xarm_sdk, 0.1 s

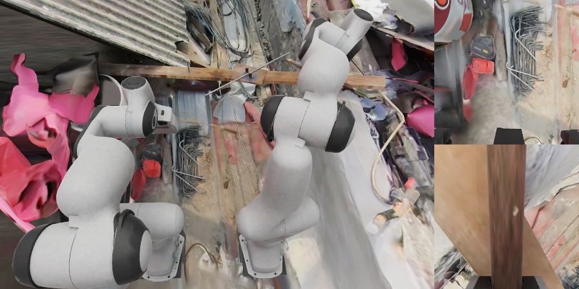R 585 -471 489, 13 10 -99, -75 66 -3, 20. L 334 214 418, 0 1 -100, 0 -100 -1, 78. Camera -192 -11 1216, 51 -2 -86, -3 -100 1
right.set_servo_cartesian([585.0, -471.0, 488.7, -178.1, 9.3, -131.1])
right.set_gripper_position(222)
left.set_servo_cartesian([333.7, 214.4, 418.0, -179.6, 0.1, -0.1])
left.set_gripper_position(850)

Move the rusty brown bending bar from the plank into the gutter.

right.set_servo_cartesian([559.6, -449.0, 542.3, -177.1, 8.8, -127.1])
right.set_gripper_position(0)
